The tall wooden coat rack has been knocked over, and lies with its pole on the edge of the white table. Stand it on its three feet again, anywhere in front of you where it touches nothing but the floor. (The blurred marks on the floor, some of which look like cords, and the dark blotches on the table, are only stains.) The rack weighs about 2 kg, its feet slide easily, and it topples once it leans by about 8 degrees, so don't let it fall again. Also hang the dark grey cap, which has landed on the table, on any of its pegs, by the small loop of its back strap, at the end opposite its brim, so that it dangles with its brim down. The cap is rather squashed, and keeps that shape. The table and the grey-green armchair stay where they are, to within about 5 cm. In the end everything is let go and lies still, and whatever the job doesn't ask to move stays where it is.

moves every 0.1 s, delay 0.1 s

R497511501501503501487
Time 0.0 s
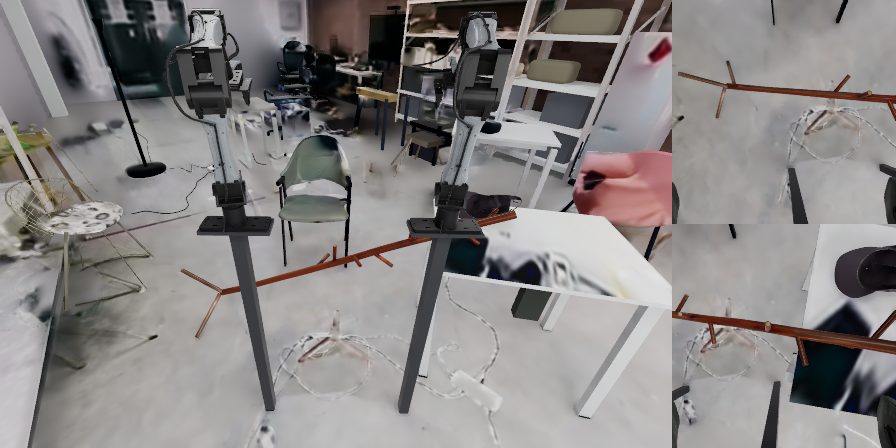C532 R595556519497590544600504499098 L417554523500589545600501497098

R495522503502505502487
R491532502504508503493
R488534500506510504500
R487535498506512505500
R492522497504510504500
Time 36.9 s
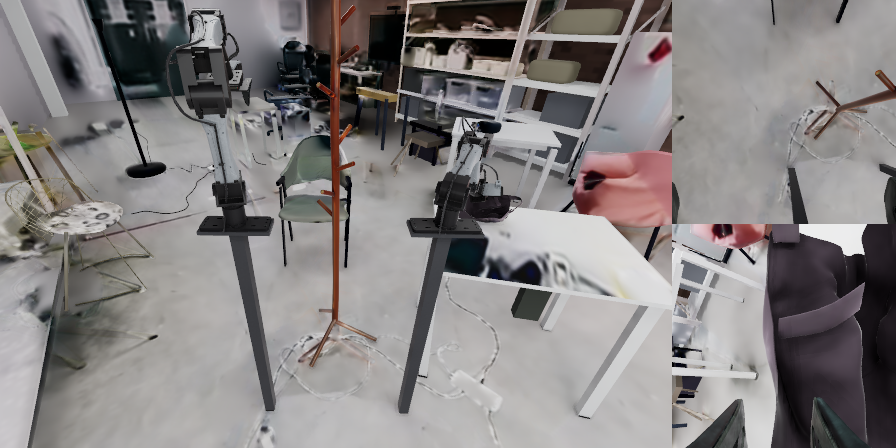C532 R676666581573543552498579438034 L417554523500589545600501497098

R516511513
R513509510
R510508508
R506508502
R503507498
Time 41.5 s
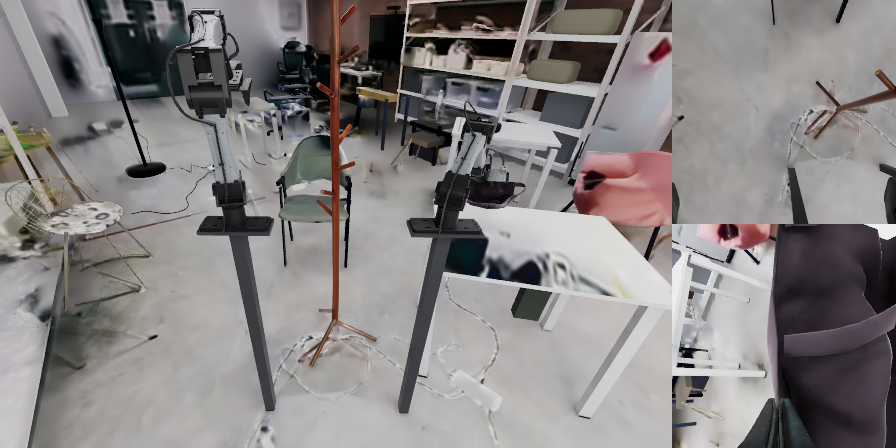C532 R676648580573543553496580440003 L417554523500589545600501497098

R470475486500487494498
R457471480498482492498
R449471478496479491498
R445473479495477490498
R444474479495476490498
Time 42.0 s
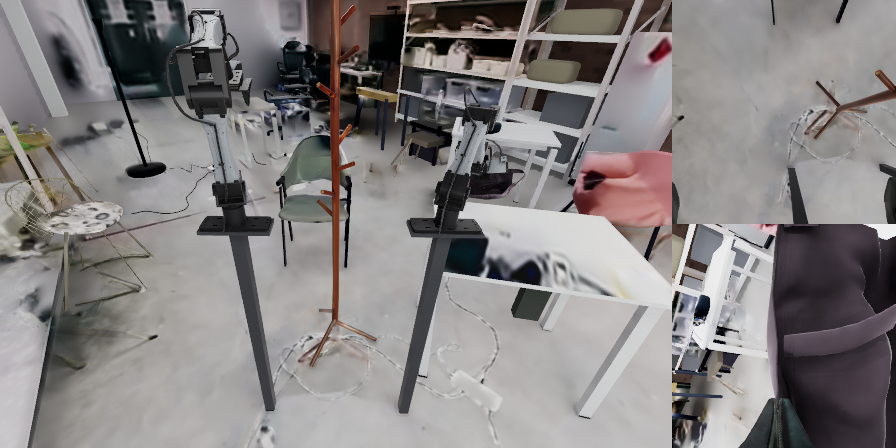C532 R663630574565531569515584448003 L417554523500589545600501497098

R443475478495476490498
R443475478495476489498
R443474479496476489498
R443474479496475489498
R443474478497475489498
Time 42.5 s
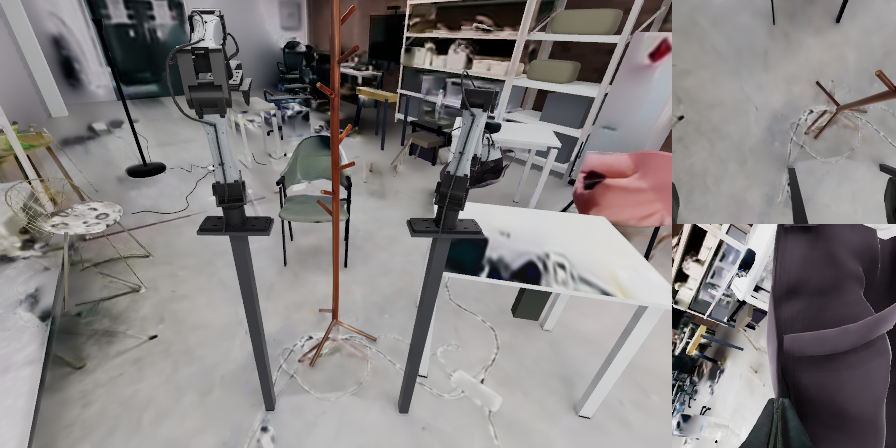C532 R644612566548522585539581457003 L417554523500589545600501497098

R442474478497475488498
R442474478497475488498
R441475478497475488498
R442476478497475488498
R442478478497475488498
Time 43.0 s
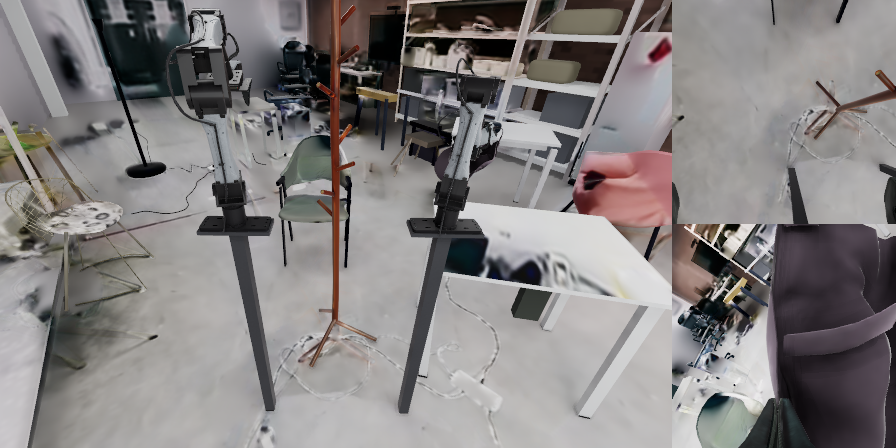C532 R625593557524513596561575475003 L417554523500589545600501497098

R442478477498475488498
R442478476498475488498
R442479476498475488498
R442479477499475488498
R443479477499476488498
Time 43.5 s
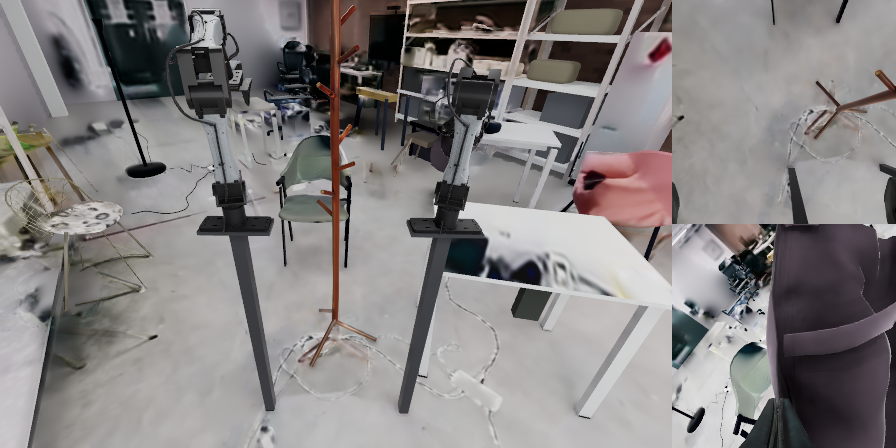C532 R604575549497508600575566497003 L417554523500589545600501497098

R444480477499476488498
R445477479500476487498
R447469481502476487498
R448462483504476486498
R449460482505476486498
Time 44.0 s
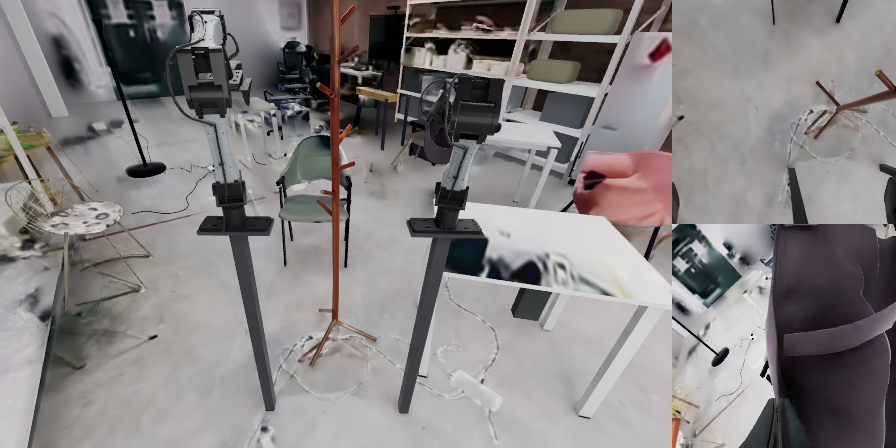C532 R583562539469511595580557519003 L417554523500589545600501497098

R449461482505476487499
R450463482505476487498
R450463483505477487498
R451463483505477487499
R451463483505477487499
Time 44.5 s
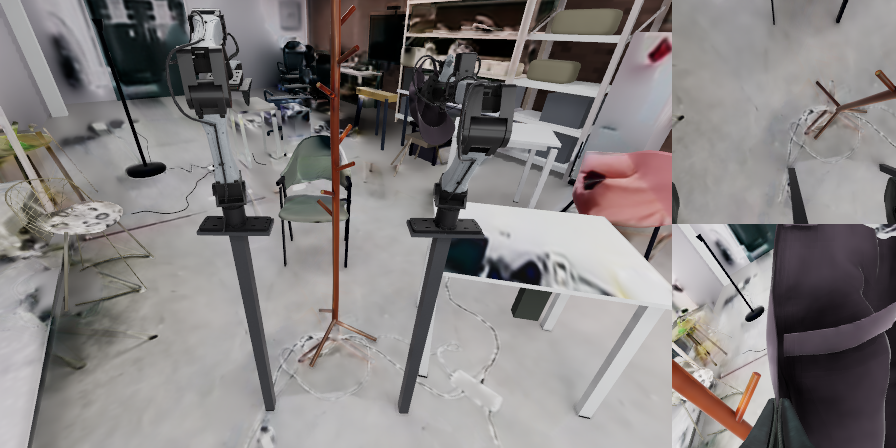C532 R563544530444513582577545545003 L417554523500589545600501497098

R452463483506478487498
R453466486505478488499
R461477492503482489499
R469485497502485491499
R482497503501491493499
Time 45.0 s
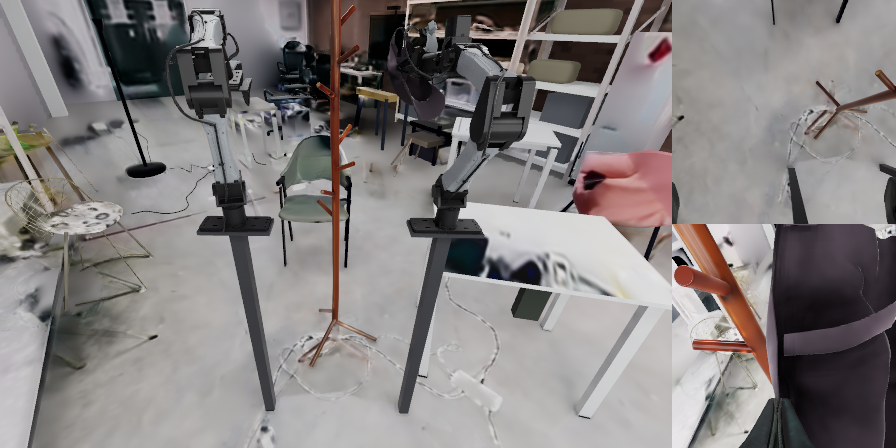C532 R546526520426516565566532568003 L417554523500589545600501497098

R491505508500495495499
R495511510498497497499
R496512510497498498499
R496512510497498498499
R496512510497498498499
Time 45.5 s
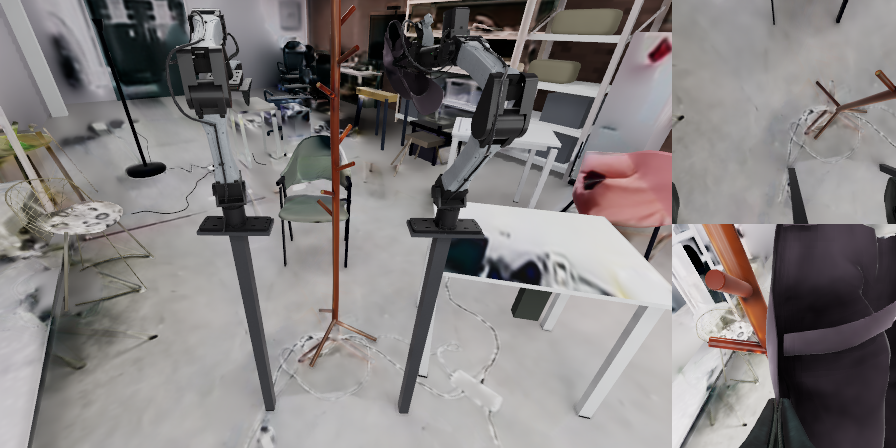C532 R544525520425516564565529570003 L417554523500589545600501497098

R497510508498498498499
R498506504
R498502501
hold
hold
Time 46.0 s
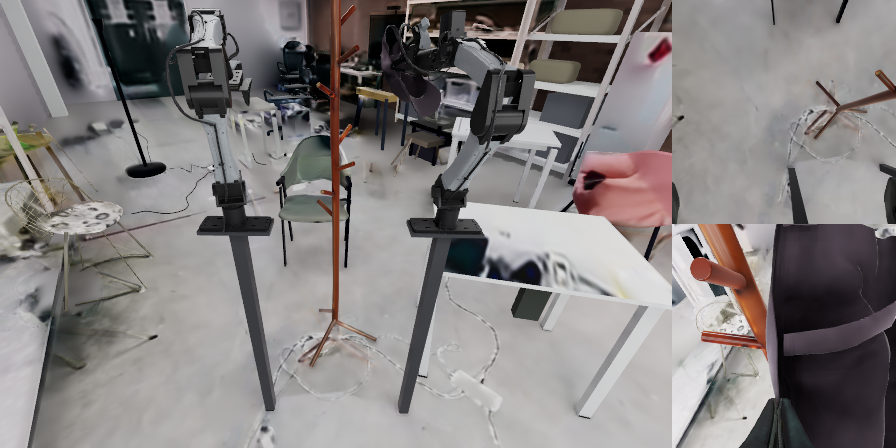C532 R543527522424519562565529571003 L417554523500589545600501497098

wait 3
R494500492498499500499
R489500484497498499499
R483497475497497498499
R481491469499498497499
R484488470501499498499
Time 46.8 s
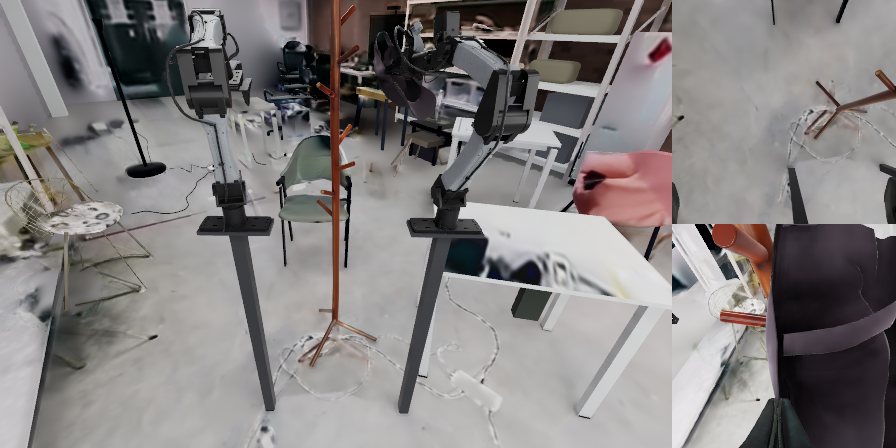C532 R536530515419526553559532574003 L417554523500589545600501497098

R484490473500500498499
R482494475498501498499
R488496485498503499499
R490499495499506500499
R489502502499507500499
